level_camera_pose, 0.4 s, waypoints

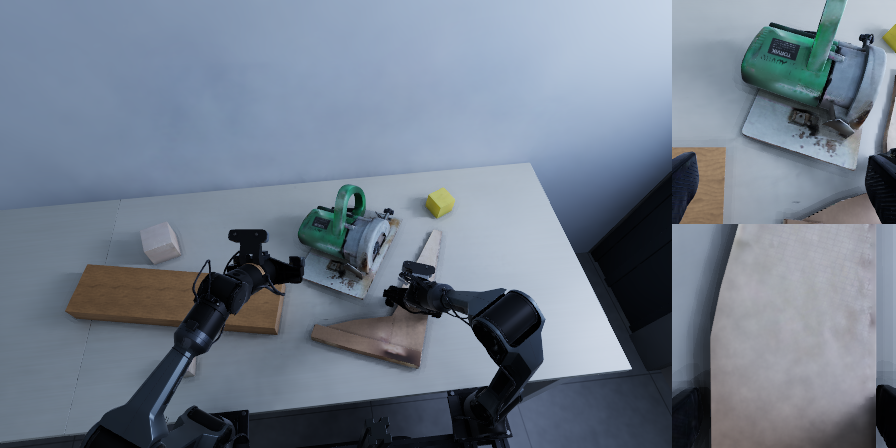R 195 1038 426, 9 95 29, 96 -1 -28, 98. L -136 775 415, 28 71 64, 96 -24 -15, 99. Camera 1053, -1 83 55, 100 2 0
R549760357509595529596499472098 L466694354528571564596476485099

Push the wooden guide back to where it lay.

R549760357509595529596499472050 L466694354528571564596476485100
